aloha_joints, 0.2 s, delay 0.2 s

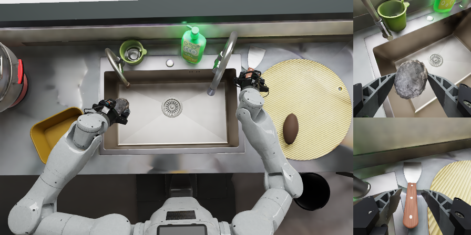R joints -62 -50 61 -96 88 38 -64, 567 -315 221, 67 -25 -70, -35 -94 1, 49. L joints 49 -13 -41 -115 -87 56 12, 438 252 250, 45 -24 -86, -48 -88 0, 64. Camera 303 -2 1316, 8 1 -100, -2 -100 -1
[0.850, -0.235, -0.710, -2.009, -1.515, 0.976, 0.204, 0.81, -1.079, -0.873, 1.065, -1.681, 1.531, 0.657, -1.122, 0.62]

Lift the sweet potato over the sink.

[0.759, -0.279, -0.697, -1.674, -1.284, 1.001, -0.088, 0.30, -1.451, -0.540, 1.365, -2.070, 1.763, 0.637, -1.120, 0.77]
